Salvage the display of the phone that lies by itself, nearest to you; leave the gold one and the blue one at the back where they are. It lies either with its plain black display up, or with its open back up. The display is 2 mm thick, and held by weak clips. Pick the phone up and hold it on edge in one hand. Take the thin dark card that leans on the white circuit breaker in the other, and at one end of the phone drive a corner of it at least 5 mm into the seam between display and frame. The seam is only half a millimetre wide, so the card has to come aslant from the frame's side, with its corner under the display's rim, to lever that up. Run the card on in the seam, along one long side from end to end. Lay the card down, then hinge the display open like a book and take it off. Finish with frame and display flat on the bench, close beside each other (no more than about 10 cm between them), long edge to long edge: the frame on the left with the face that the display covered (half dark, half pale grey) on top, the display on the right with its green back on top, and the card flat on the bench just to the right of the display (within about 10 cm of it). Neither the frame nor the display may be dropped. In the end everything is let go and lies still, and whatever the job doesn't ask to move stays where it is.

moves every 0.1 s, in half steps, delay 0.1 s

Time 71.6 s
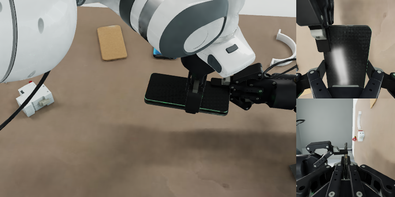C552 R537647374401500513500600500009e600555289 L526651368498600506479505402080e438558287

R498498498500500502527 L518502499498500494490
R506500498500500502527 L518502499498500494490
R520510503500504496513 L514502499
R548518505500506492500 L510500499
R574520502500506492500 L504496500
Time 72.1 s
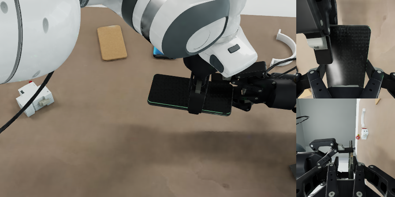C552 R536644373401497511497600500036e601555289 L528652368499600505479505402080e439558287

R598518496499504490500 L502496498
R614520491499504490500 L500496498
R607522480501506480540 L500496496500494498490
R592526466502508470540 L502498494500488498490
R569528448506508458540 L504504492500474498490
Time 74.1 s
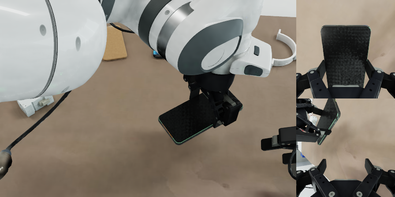C552 R561656337429567522569572506088e608542229 L533660363499600501553501415080e444562288

R511506511509508475500 L500510492500470504490
R511504515509508477500 L498508492500472504490
R509504517509508479500 L497508490500472504490
R509502517507508482500 L499506490500474502490
R513498519507508486500 L498502494500480502490
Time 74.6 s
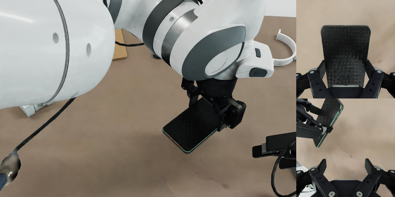C552 R558659335437574523577564506088e607542226 L534663362499600500566501425080e446563288

R517496519507508490500 L498500496500488502490
R521494521508508492500 L496496498502492502490
R521492521506508492500 L496496498502494502490
R519492521506508494500 L496496496502494502490
R519490521508508494500 L496496496502494502490
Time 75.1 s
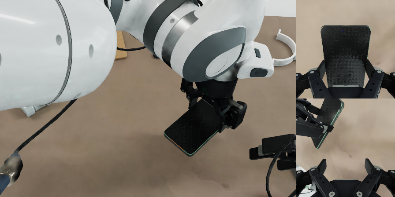C552 R558660335438575524578562506088e607542226 L534664362499600499569500428080e446564288

R519490521508506494500 L496496496502494502490
R519490521508506494500 L496496496502494502490
R519490521508506494500 L496496496502494502490
R519490521508506494500 L498496496
R519490521508506494500 L498496496
R515490519506506494500 L496496496
R509492514504504496500 L496498498
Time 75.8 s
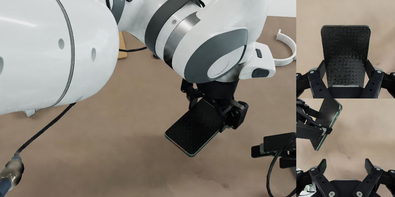C552 R559659336440576526579561506088e607542226 L535663362498600500571501430080e447563287

R504494508 L494498498
R502496504 L494498498
R502496504 L494498498
R502498502 L496498498
R502498502 L496498496
R502498502 L496498496
R502498502 L496498496
R502498502 L496498496
R500498502 L496498496
L496498496
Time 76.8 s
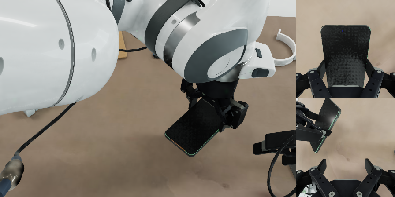C552 R560659337441576528580560505088e607542226 L534663362498600500571501430080e447563287

L496498496
L496498496
L496498496
R488508501502500492500 L500508494498484502490
R478516501503502482500 L501520490498468502490
R468524500503502476500 L505530488498456502490
R462532496502502472500 L507540488498452502490
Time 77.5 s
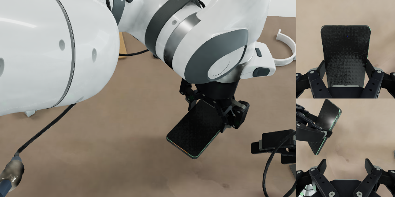C552 R559659338445578530583556505088e606542225 L534664361498600499578501437080e447564287

R464540496500502472500 L511546489498450500490
R466546498500502470500 L514548493498448500490
R468552500498502470500 L516550497500448500490
R466554502498504470500 L518548499500448500490
R464556504498504470500 L518548499500448500490
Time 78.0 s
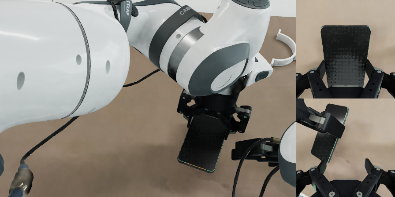C552 R552662337461586534592539505088e602542226 L535670358498600496594501466080e449565287

R464554506498504472500 L518548499500450498490
R467554510496504472500 L516548501502456498490
R467550512496504472500 L514550503502464500490
R465548514496504474500 L510550503502476500490
R461544516497504476500 L510550505502486500490
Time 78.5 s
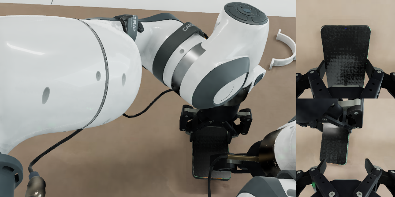C552 R546668335481591537598519504088e593543229 L537677356499600495600501495080e452568287

R467534516497502484500 L508540506502492498490
R467528516495502488500 L506534508
R469522514495502490500 L506528506
R469520512496502492500 L504524506
R473516510494502494500 L504522506
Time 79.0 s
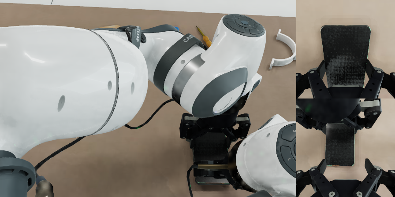C552 R542673336494592539600506502088e582545229 L538683356499600495600501500080e454570288

R475514510494500494500 L504522506
R475510510494500492500e464512508 L506524506
R477506511496502494500e468510506 L506522506
R481500511 L506522506502500500514
R487494513 L506522506
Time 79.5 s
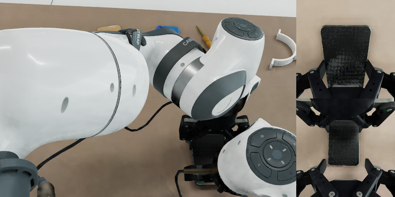C552 R539677335499592538600501502088e577546231 L537684356499600495600501500080e454570288

R491492513 L506520506
R491492513 L506518506502500498496
R491492511 L506520506502502500495
R491490511 L506520506500502500495
R491490511 L506520504
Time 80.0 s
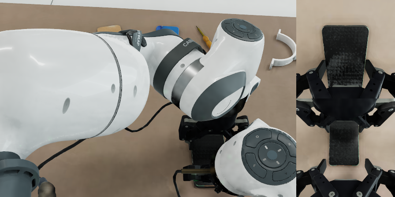C552 R539677335499592538600500501088e576547231 L538685356499600495600501500082e455571288

R491490511 L506520506
R491490511 L506518506
R491490511 L506518506
R491490511 L506518506
R492494508 L506518506
R496498504 L506518506
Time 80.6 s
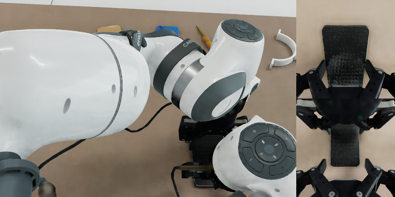C552 R538676337499593538600500501088e575547231 L537685356499600495600501500082e455571288

L506516506
L508512506
R500500500 L500500500500500500500
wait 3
L502504502
R498502500 L504506502
R498500500 L504510504
L506512506502502498500
L506512506
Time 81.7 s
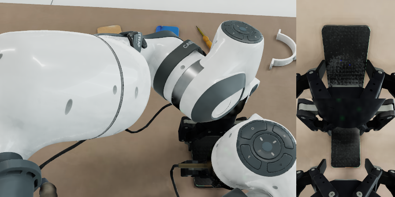C552 R538676337500593538600500500088e575547231 L537686356499600495600501500082e455571288

L506512506
L504512504
L504512504
L504512504
L504512504
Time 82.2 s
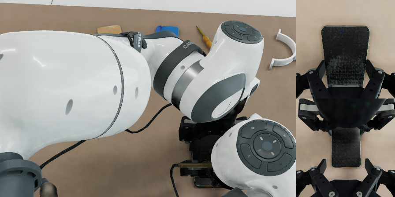C552 R537676337499593538600501500088e575547231 L538686356499600496600501500082e455571288

L504512504
L504512504
L504512502
L502510502
L502510500
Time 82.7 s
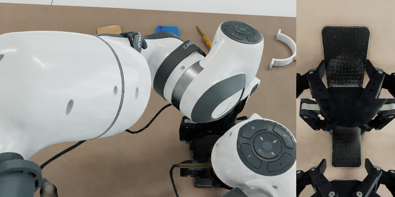C552 R537676337499593537600501501088e575547231 L538686357500600496600500500082e455571288

L502510500
R502504500 L500510500
R504508500 L500510500
R504514500 L500506500
R506520500 L500502500502500500500
R506524502 L500498498
R504524502 L498492498504500500500
